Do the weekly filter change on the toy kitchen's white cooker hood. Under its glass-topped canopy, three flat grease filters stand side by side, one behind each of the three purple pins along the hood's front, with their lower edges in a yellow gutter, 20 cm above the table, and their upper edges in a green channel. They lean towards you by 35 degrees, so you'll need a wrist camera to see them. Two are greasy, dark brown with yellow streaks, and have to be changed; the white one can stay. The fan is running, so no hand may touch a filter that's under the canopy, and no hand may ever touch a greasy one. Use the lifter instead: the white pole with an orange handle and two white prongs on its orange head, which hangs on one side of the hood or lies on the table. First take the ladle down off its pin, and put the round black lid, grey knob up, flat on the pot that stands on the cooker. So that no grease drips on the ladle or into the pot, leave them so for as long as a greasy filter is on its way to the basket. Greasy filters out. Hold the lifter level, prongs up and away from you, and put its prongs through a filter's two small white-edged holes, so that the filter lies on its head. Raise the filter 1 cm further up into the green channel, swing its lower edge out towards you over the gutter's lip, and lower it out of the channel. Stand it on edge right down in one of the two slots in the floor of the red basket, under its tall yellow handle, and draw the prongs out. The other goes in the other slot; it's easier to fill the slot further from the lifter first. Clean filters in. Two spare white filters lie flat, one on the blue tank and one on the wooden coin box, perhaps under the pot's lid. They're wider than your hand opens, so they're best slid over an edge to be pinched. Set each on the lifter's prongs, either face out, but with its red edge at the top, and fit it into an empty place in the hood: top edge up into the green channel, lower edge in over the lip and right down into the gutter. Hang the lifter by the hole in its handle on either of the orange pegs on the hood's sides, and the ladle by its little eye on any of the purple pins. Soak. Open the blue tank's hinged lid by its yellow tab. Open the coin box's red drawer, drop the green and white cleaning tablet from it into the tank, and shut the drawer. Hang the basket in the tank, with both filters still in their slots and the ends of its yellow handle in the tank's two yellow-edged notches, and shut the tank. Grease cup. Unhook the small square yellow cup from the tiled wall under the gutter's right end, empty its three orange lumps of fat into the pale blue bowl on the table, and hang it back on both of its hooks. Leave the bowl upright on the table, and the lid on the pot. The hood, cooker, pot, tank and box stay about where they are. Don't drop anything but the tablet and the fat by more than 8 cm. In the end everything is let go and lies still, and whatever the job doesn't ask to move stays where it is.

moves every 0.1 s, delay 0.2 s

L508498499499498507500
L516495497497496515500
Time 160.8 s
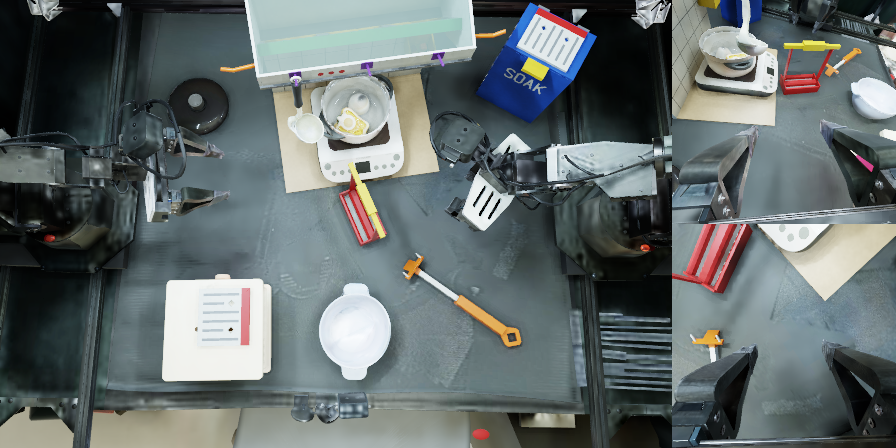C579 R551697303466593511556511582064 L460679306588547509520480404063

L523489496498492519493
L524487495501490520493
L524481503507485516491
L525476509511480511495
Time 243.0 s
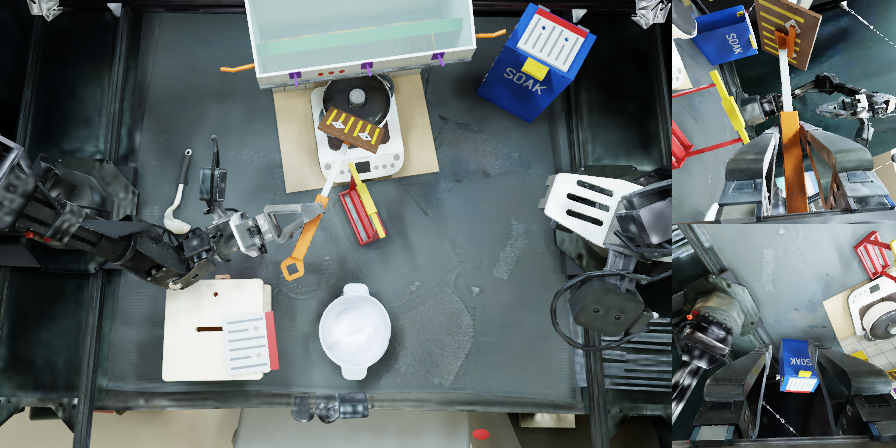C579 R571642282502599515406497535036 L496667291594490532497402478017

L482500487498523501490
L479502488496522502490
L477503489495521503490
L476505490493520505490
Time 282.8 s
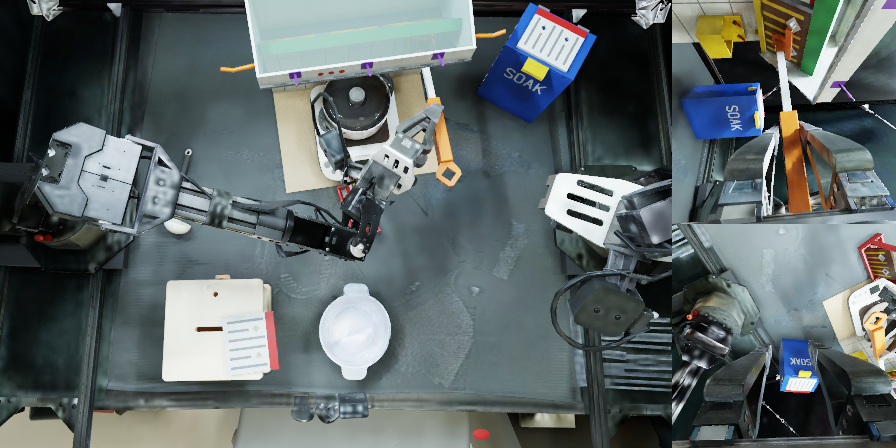C579 R571642282502599515406497535036 L537660327553498585497400500017

L500501497500501500490
L500502496
L500501497
L500503497
L500502497
L500502497
L500502497
L500503497
L500502497
L500503497
L500503497
L500502497
L500502497
L500502497
L500502497
L500502497
L500501498
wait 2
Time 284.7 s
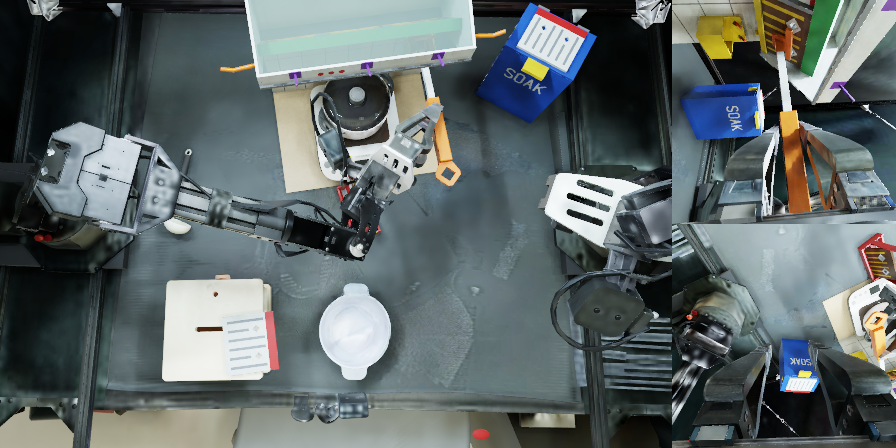C579 R571642282502599515406497535036 L536660326553498585497400500017

L501501498
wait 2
L500500503501500501490
L500499506502499501490
L500501508502499501490
L499501508502498502490
L498503510503498502490
L498504511503498502490
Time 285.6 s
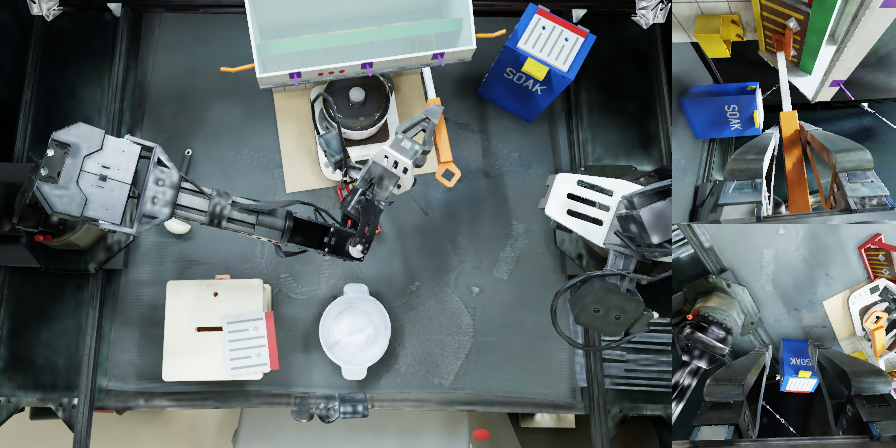C579 R571642282502599515406497535036 L537660326554497584497400498017

L498505510502498502490
L498506509
L499502503501499501490
L500500500501500500490
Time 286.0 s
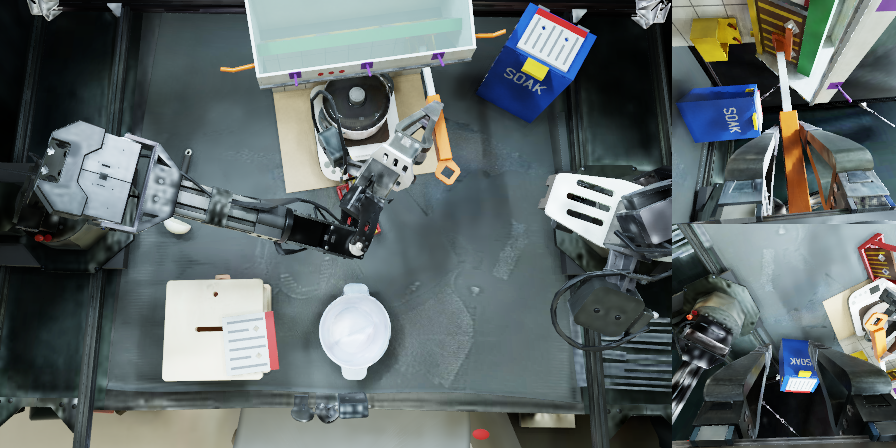C579 R571642282502599515406497535036 L536659327553496585498400497017

hold
L499501502
hold
hold
hold
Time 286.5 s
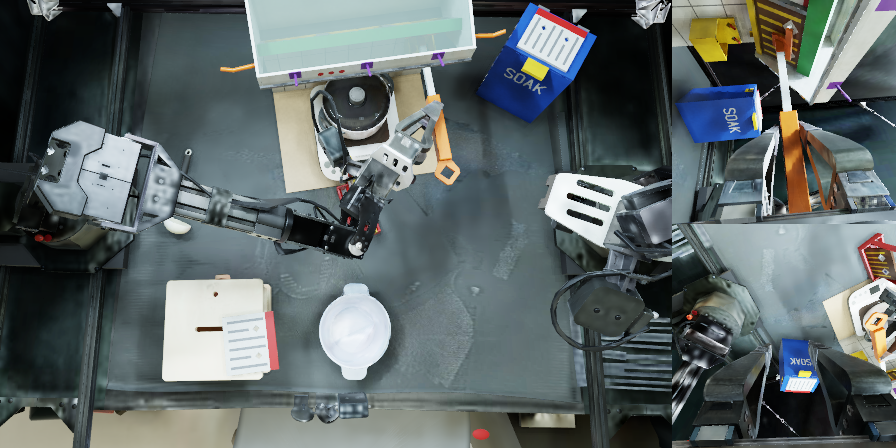C579 R571642282502599515406497535036 L536659327554495584498400496017

hold
L499501502
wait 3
L502493494500501500490
L504489488
L504485489498501501490
L504482490496502500490
L504482493491502499490
L504479493489501497490
L504478493487501497490
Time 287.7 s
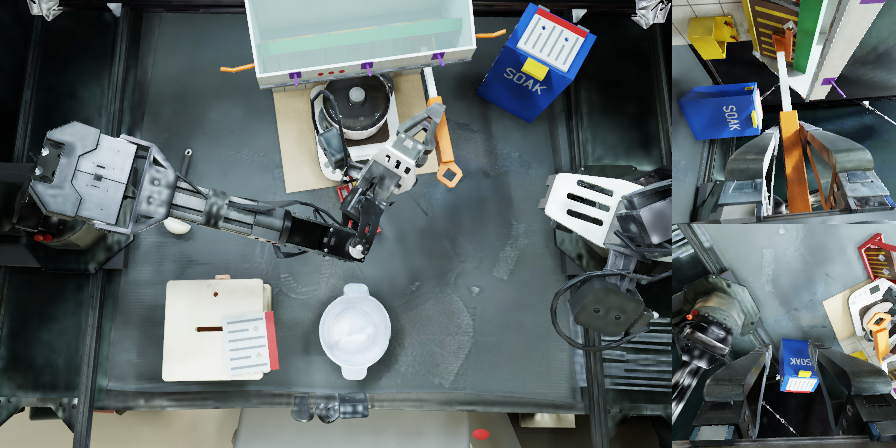C579 R571642282502599515406497535036 L537657325553500585500400501017

L504477495487502497490
L503482497489501497490
L503486500493501497490
L503489500497501498490
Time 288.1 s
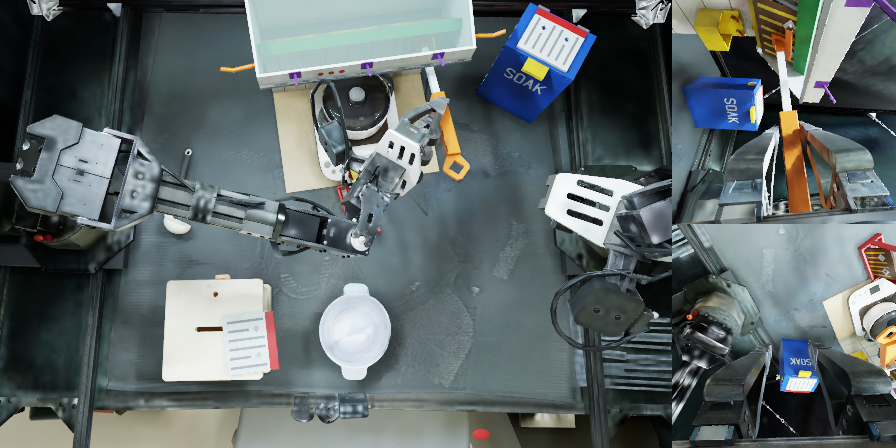C579 R571642282502599515406497535036 L537653325553512584498401516017

L502491500
L502496498
L501497498
L501497499
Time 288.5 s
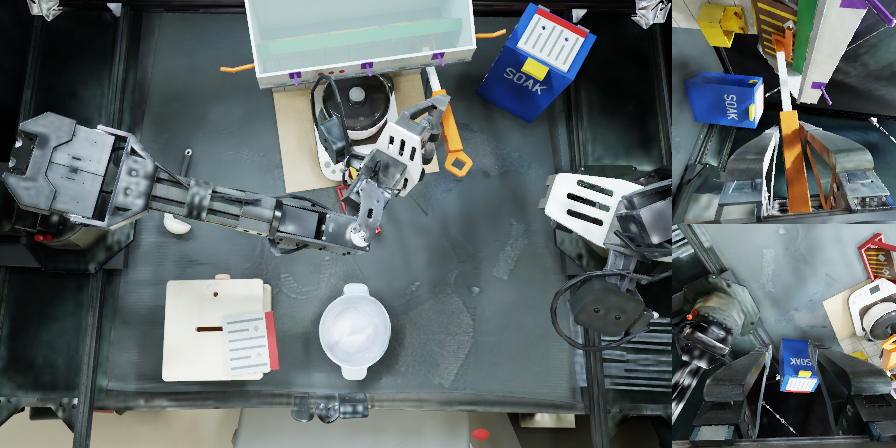C579 R571642282502599515406497535036 L537652325553514584497402518017

L500497499
L501497499
L501497498
L501497498
L501497498
L501497498
L501497498
L501497498
L501497498
L501497498
L501497499
L501498498
L501498499
L501498499
L501498499
L501498499
L501498499
L501498499
L501498498
L500497499
L501498499
L501498499
L500498499
L500498499
L501506505501500501490
L501512510
L500512511
L499515510
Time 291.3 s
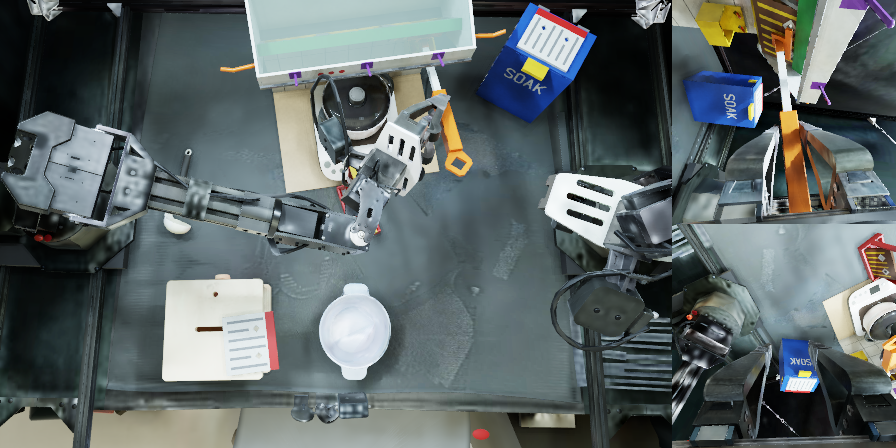C579 R571642282502599515406497535036 L537652325554513583496402518017

L498517511500499501490
L498519512
L498521513
L499522512
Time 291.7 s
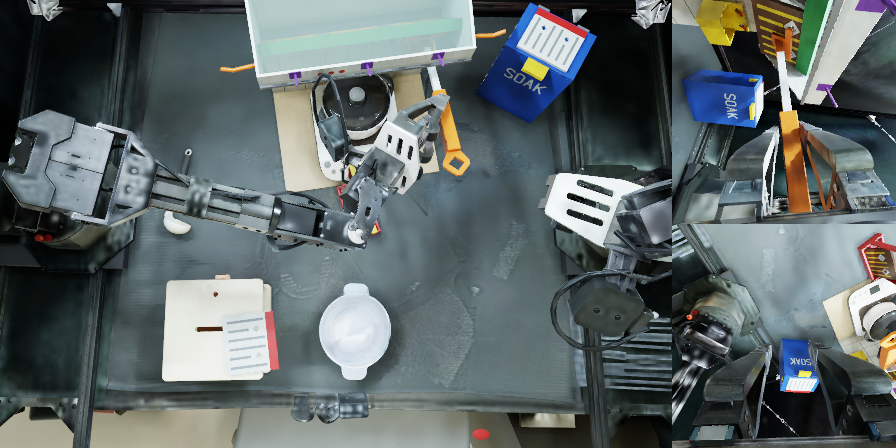C579 R571642282502599515406497535036 L537654326555512582495402517017

L499522511500498502490
L499523511500498503490
L499521509500498503490
L499518509500498503490
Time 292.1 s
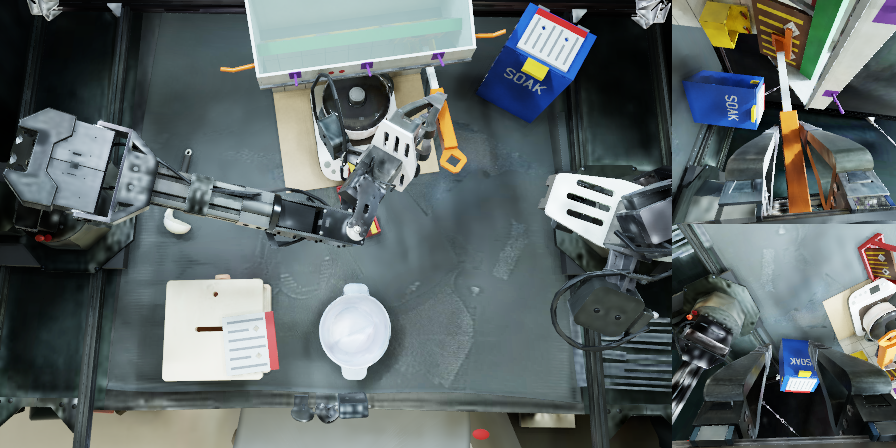C579 R571642282502599515406497535036 L537656328556511582494402517017

L499514505
L500511500500499502490
L500511500
L500512501
L500512501
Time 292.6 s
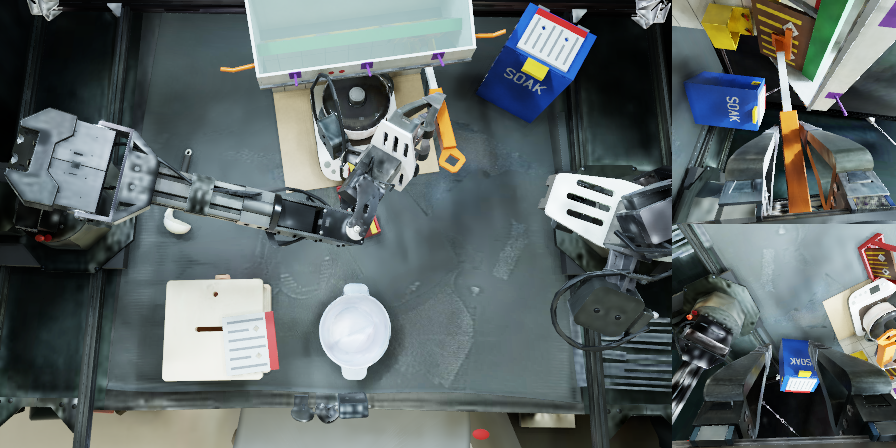C579 R571642282502599515406497535036 L537656328555511583494402517017

L500511502
L500511502
L501511501
L500511502
L500511502
L500511502
L500511501
L500511502
L500509502
L500506502
L499503502
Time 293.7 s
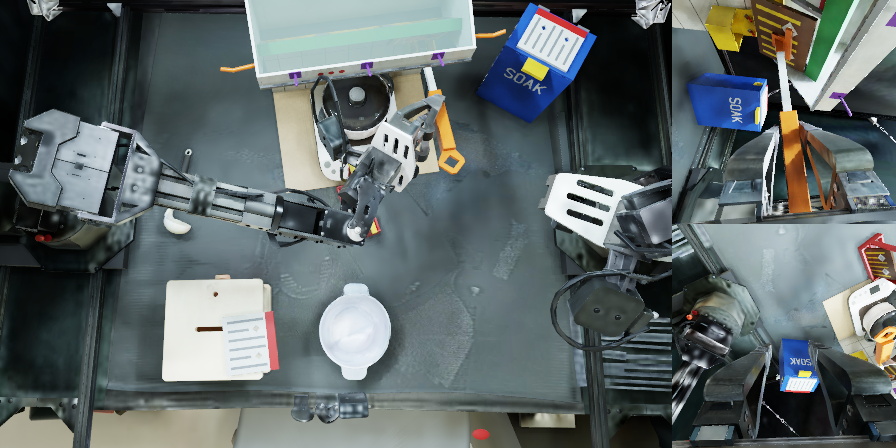C579 R571642282502599515406497535036 L537658328555511583495402517017

L500502501
L500502502
L500502501
L500502501
hold
L501505497
L503510495
L502511490
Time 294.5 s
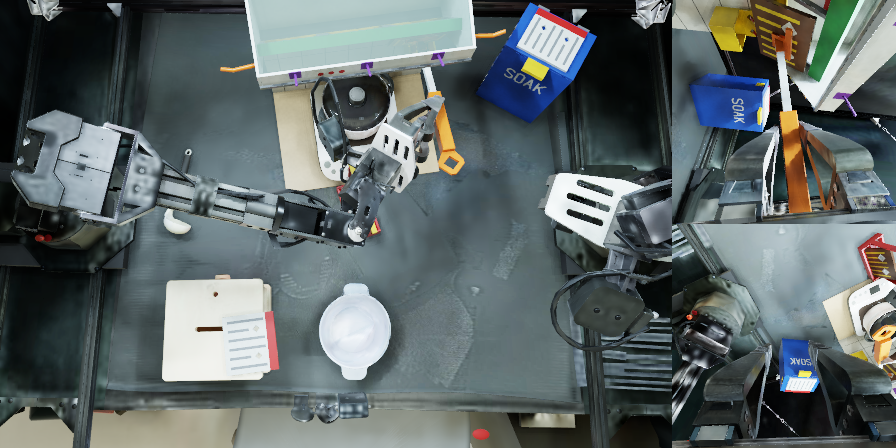C579 R571642282502599515406497535036 L537659328555512583496402517017

L502510488500500500490
L501505481501500500490
L501503475501500501490
L502495465
